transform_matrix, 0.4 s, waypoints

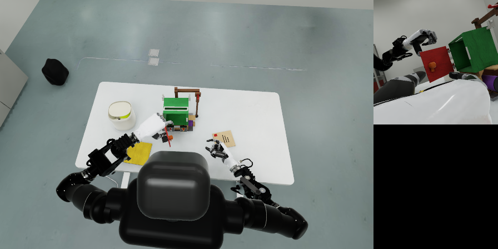R 340 -128 93, 29 89 34, 93 -18 -31, 38, tips -25 132 202, -32 185 214, -39 127 163, -60 130 156, -82 134 150. L 380 66 169, 16 -63 -76, 57 -57 59, 55, tips 28 106 189, 28 193 198, 37 127 148, 58 132 141, 79 136 135. Camera -81 -48 1099, 47 2 -88, 4 -100 -1
right matrix: 0.215 0.933 0.287 0.340 -0.411 -0.180 0.894 -0.128 0.886 -0.311 0.345 0.093; gripper: 0.038; thumb: -0.025 0.132 0.202; index: -0.032 0.185 0.214; middle: -0.039 0.127 0.163; ring: -0.060 0.130 0.156; little: -0.082 0.134 0.150
left matrix: 0.804 0.573 0.157 0.380 0.528 -0.567 -0.632 0.066 -0.273 0.591 -0.759 0.169; gripper: 0.055; thumb: 0.028 0.106 0.189; index: 0.028 0.193 0.198; middle: 0.037 0.127 0.148; ring: 0.058 0.132 0.141; little: 0.079 0.136 0.135

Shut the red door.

right matrix: 0.215 0.934 0.286 0.340 -0.410 -0.179 0.894 -0.128 0.886 -0.310 0.344 0.093; gripper: 0.043; thumb: -0.025 0.133 0.202; index: -0.032 0.184 0.214
left matrix: 0.804 0.573 0.159 0.390 0.527 -0.562 -0.637 0.043 -0.276 0.596 -0.754 0.171; gripper: 0.059
